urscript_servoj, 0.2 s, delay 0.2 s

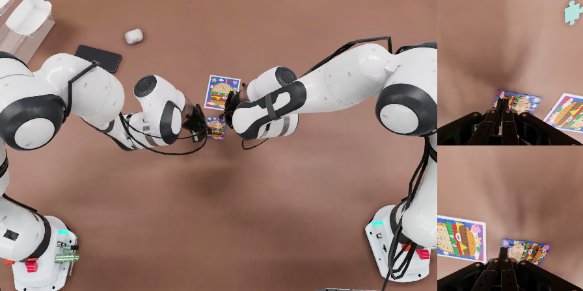R joints 28 33 27 -127 37 182 102, 379 -18 30, 10 43 -90, -99 2 -10, 0. L joints -30 31 -29 -130 -48 178 -97, 331 34 29, 0 -42 -91, 100 3 -2, 0. Camera -187 17 1302, 34 -1 -94, -3 -100 0
servoj([0.4902, 0.5720, 0.4637, -2.2204, 0.6434, 3.1725, 1.7763]) # right
rq_move(255) # right
servoj([-0.5237, 0.5334, -0.5074, -2.2744, -0.8317, 3.1011, -1.6861]) # left
rq_move(255) # left

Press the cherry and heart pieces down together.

servoj([0.4830, 0.5905, 0.4729, -2.2222, 0.6474, 3.1925, 1.7634]) # right
rq_move(254) # right
servoj([-0.5119, 0.5539, -0.5232, -2.2741, -0.8440, 3.1214, -1.6650]) # left
rq_move(254) # left
